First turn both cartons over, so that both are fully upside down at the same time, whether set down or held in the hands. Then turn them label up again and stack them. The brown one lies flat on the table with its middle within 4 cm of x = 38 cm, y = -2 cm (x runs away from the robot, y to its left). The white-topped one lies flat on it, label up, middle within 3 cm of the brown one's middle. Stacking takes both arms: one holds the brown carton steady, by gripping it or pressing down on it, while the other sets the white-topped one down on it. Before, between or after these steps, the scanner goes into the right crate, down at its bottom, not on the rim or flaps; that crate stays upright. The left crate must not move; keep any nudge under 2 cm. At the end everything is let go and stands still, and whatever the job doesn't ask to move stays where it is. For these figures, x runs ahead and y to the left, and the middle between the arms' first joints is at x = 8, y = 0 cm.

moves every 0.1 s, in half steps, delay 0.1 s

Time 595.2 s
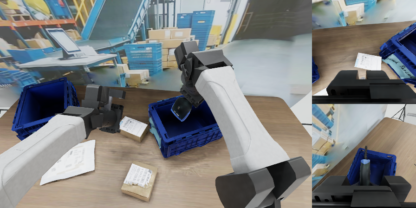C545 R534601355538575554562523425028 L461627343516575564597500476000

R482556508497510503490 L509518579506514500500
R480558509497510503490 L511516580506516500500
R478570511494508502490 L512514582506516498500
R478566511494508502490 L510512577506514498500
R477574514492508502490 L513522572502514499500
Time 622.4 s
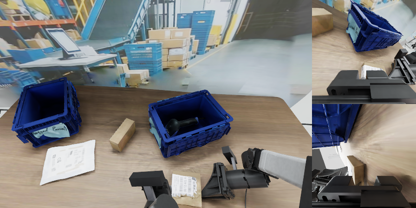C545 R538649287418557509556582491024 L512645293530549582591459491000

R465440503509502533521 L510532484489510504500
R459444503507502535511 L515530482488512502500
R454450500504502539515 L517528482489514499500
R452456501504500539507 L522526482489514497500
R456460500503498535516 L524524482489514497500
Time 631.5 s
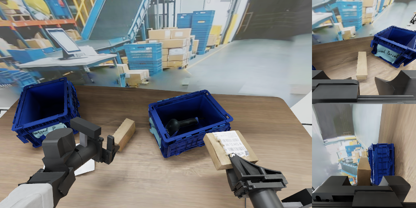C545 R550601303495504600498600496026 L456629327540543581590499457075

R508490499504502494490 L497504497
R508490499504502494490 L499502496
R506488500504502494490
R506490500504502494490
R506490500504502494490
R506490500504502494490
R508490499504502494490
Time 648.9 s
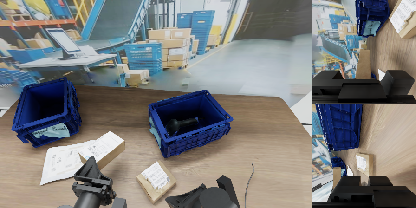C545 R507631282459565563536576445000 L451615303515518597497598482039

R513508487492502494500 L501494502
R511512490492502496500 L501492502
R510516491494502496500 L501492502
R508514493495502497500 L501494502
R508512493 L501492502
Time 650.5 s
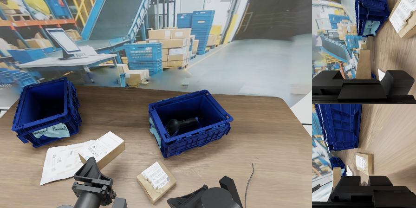C545 R509631281460567562537574444000 L450615303514519597497598482039

R503510495 L501496502
R503510497
R503510495
R503510497
R503510497
R503510497
R501510496
R501510496
R501510496
R503514510497494497500 L513500496503498501490
R506518525494490496500 L525502492
R510526551491480492500 L543504484504496501490
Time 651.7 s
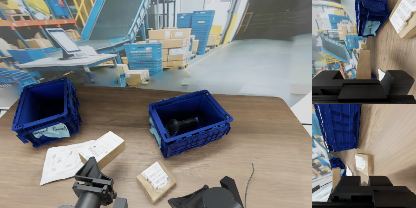C545 R510631281461568561537573442000 L452615303515519597496598482039

R505522572494472494500 L548506480506490500490
R491498564504472499500 L530502484508488498490
R486492568509466501500 L525500481509482495490
R487492576511464501500 L527496479510480492490
R491510570508470499500 L546500474511482490490
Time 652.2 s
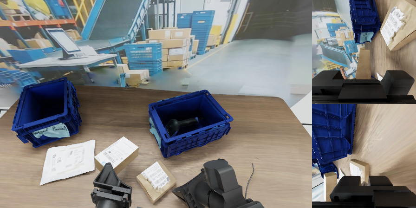C545 R513638291459578548547563438000 L464618299515521597488597481039

R491522549511478501500 L551500475511480490490
R485524524511482503500 L547496476513478487490
R485528519509488503500 L547488476513478483490
R493532511506494500500 L547490476513478481490
R498534501501496497500 L547498476512480484490
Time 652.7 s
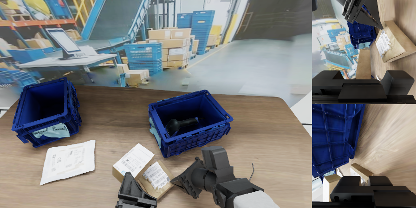C545 R512643298455577545553563444000 L479621294511519598483597483039

R505538488496498495500 L541510478508482485490
R509542482491500492500 L532514481506484487490
R509538482491500492500 L517510488506486485490
R512542479489500491500 L510514492505488488490
R515546474488500489500 L509518495503492489490
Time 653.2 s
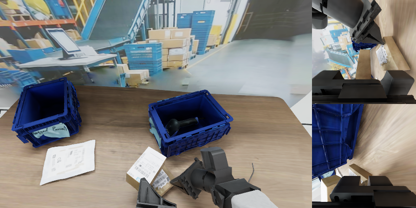C545 R512644298455578544554563444000 L489623291505515599485598486039

R518550471486500488500 L511520494503494491490
R518550471486502488500 L507514496503496489490
R516548472486502488500 L505512496503496489490
R516548472486502488500 L506510498503496489490
R516548472486502488500 L510514497501498491490
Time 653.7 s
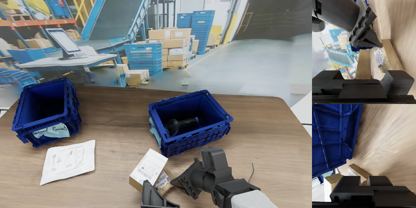C545 R512645298455578544554563444000 L491625290503514599486598486039

R516548472486502488500 L510518497501498491490
R516548472486502488500 L508518498501498491490
R516548472486502488500 L504512499501498491490
R516548472486502488500 L501506497501498491490
R516546472486502488500 L499502498501498489490
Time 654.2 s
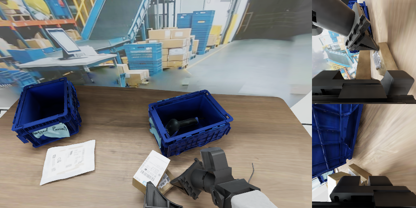C545 R512645298455578544554563444000 L493628290503514599486598486039

R516546472486502488500 L497502499501498491490
R516546472484502488500 L497504499501498491490
R516546472484500488500 L495504497500498494490
R516546472486500488500 L495504497500498494490
R516546472486502488500 L495506497500498494490
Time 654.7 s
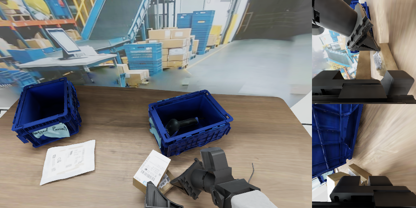C545 R512645298455578544554563444000 L493628290503514599488598487039

R516546472486500488500 L496504499
R516546472484502488500 L496504499
R516546472486502488500 L495504497
R516546472486500488500 L495504497
R516546472484502488500 L495504497
R516546472486500488500 L496504499
R516546472486502488500 L496504499
R516546472486502488500 L497504499
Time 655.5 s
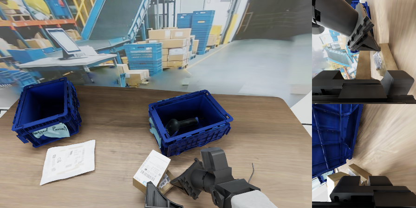C545 R512645298455578544554563444000 L493628290503514599489599487039

R516546472486502488500 L496504499
R516546472484500488500 L497504499
R516546472484500488500 L497504499
R516546472486502488500 L497504499
R516546472486502488500 L497504499
R516546472486500488500 L497504499
R516546472484500488500 L497504499
R516546472486502488500 L497504499
R516546472486502488500 L497504499
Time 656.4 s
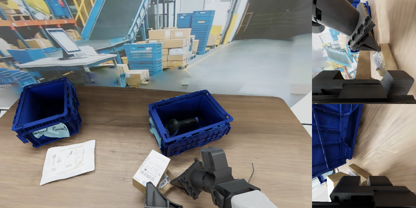C545 R512645298455578544554563444000 L493628290502513599491599487038

R516546472486502488500 L504514499
R516546472486502488500 L508526499
R516546472486502488500 L513532500
R516546472484502488500 L515528501
R516546472486502488500 L513518502502500493490
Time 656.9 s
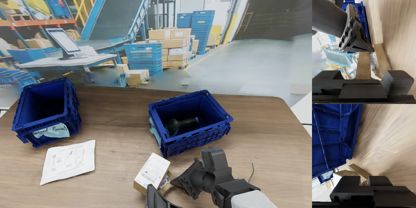C545 R512645298455578544554563444000 L493633290502515599487598486038

R516546472486500488500 L511516503501502491490
R516546472484502488500 L507512502500502494490
R516546472486500488500 L507508502
R516546472486502488500 L506508500492504501490
R516546472486502488500 L506508500485504501490
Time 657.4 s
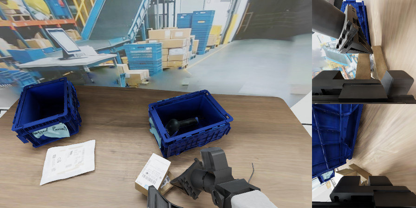C545 R512645298455578544554563444000 L494635290500513599492599487038

R516546472486502488500 L506508498478506503514
R516546472486500488500 L501508497475508506505
R516546472484500488500 L499510496471508507525
R516546472484502488500 L496514495469506508519
R516546472486502488500 L492514488471506507512
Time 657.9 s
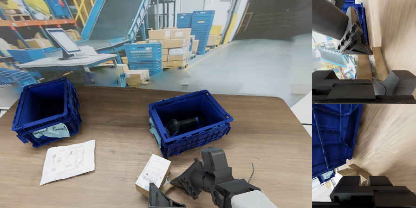C545 R512645298455578544554563444000 L495635289501521598494598479059

R516546472486502488500 L487516481473504507500
R516546472486502488500 L481516475475504506500
R516546472484502488500 L484514471475504506500
R516546472484502488500 L482506464478504505500
R516546472486500488500 L480498458480504502500
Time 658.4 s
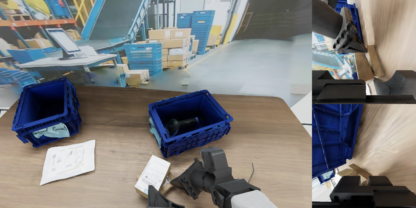C545 R512645298455578544554563444000 L494637286501532595492594468064

R516546472486500488500 L476492451484504503500
R516546472486502488500 L473488448484502503500
R516546472484502488500 L457470459482500504500
R516546472486502488500 L443452472480498504500
R515528476489500493500 L424436487480498504500
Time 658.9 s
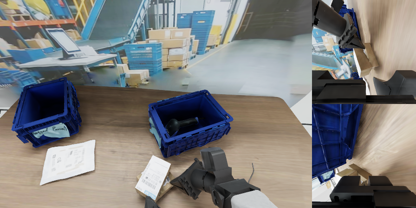C545 R512645298455578544554563444000 L491633278504538593492592463064

R517508482494500496500 L417434491479502507500
R517494486497500499500 L411444504480506511506
R518482490502500499500 L406458516482510514506
R515474493504500501500 L414474520483512520500
R523454494505504503516 L407482524485520526500
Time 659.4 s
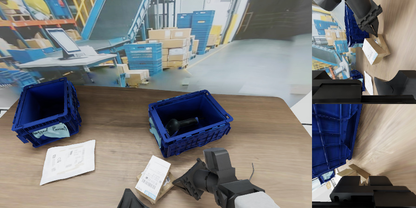C545 R515644297456578544554562443000 L479617279507541591501591458070

R534432495508510506516 L406480526485524530500
R542422495508514506533 L406476526486526528505
R542420495508514504516 L421476523487530525505
R532432496506510504510 L443492519484534528500
R533436491503510503517 L475512506484532528500
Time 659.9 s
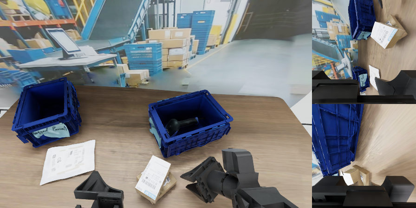C545 R524635296460577550548564440036 L459607285508542590500590457074

R532440489501510504519 L501522497485530524500
R532438489503510503509 L517526493487526519500
R519450494503506503500 L510524492488518514500
R513456494503504503519 L504522492489514512500
R509460495503502503519 L501522491491512511500
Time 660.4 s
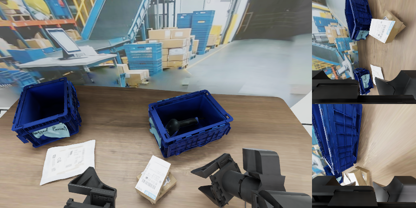C545 R531627294465577553542563435059 L457606287512545588491589456074

R512456498506504504510 L499522492490510509500
R511454503509504503500 L499522492490508509500
R509456503509502503500 L498522492490508509500
R508458504509502503500 L498520492490508509500
R508460504509502503500 L498522492490508509500
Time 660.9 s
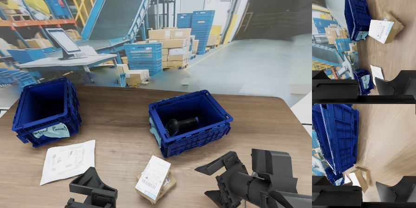C545 R534624292467578553538562432074 L458606287514546588490589455074

R508458504509500503500 L498520492490508509500
R504460505509500501500 L498520492490508509500
R500464506511498501500 L498520492490508509500
R496470506511498501500 L498520492492508509500
R496474506509498501500 L498520492492508509500
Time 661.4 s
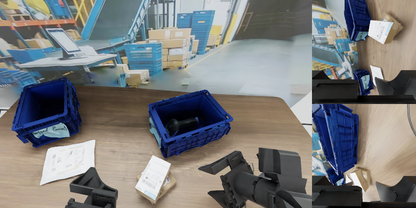C545 R536622292468578554537562431074 L458606287514546588490589455074

R496474508509498501500 L498520492493508511500
R496476508509498501500 L498520492493508511500
R497474509509498501500 L498520492492508509500
R497474509509498501500 L496520493492506509500
R497474509509498501500 L496520493492506509500
R497474509511498501500 L496520493492506509500
R495474510511498501500 L496520493492506509500
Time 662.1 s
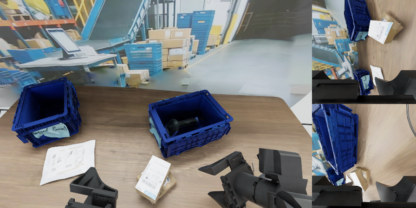C545 R536622292468578553537562431074 L458606287514546588490589455074

R497476509509498501500 L496520493492506509500
R497478509509498501500 L498518492492506509500
R497478509509498501500 L498518494494506508500
R496480508509498501500 L499514496496504506500
R496480508509498501500 L499512496
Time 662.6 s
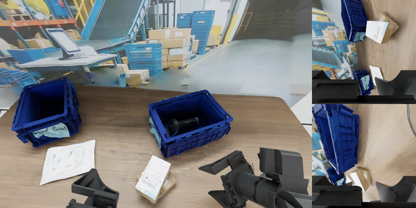C545 R536621292468578554537563431074 L458608286515549586486587453074

R496480508509498501500 L497512497
R496480508509498501500 L497512497
R496480508509498501500 L497510499
R496482508507498502500 L497510499
R496486508507498502500 L497510499
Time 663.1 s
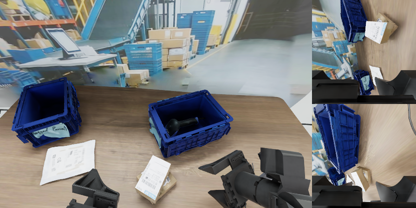C545 R536620292468577555537564433074 L458608286515549586485587453074

R497494505 L497510499
R499496504 L497510499
R499498504 L497510499
R501498504 L497510497
R501498504 L497510497
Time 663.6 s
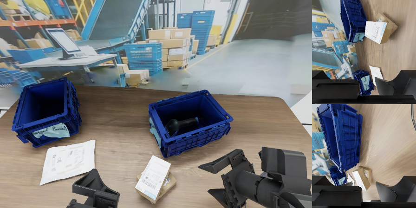C545 R535619292467576556537565434074 L458608286515549586485587453074

R501498504 L497510499
R501500504 L496510499
R502500506 L496510499
R502500506 L497510499
R501500504 L497510499
R502500506 L497510499
R502500506 L497510499
R502500506 L497510499
R502500506 L497508499
R502500506 L497504499
